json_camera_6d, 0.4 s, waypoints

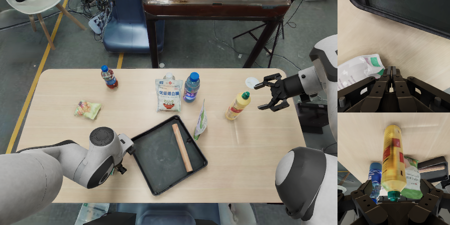R 366 -61 769, -70 28 65, -1 92 -39, 85. L -229 239 831, -10 52 85, 73 61 -29, 1. Camera 895, -1 -39 -92
{"right": {"position": [0.366, -0.061, 0.769], "rotation": [0.709, 0.281, 0.646, -0.005, 0.919, -0.394], "gripper": 0.085}, "left": {"position": [-0.229, 0.239, 0.831], "rotation": [0.671, -0.595, 0.443, 0.735, 0.614, -0.288], "gripper": 0.001}}

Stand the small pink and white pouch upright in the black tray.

{"right": {"position": [0.366, -0.062, 0.769], "rotation": [0.709, 0.280, 0.647, -0.005, 0.920, -0.393], "gripper": 0.085}, "left": {"position": [-0.234, 0.239, 0.832], "rotation": [0.674, -0.583, 0.453, 0.720, 0.655, -0.230], "gripper": 0.000}}
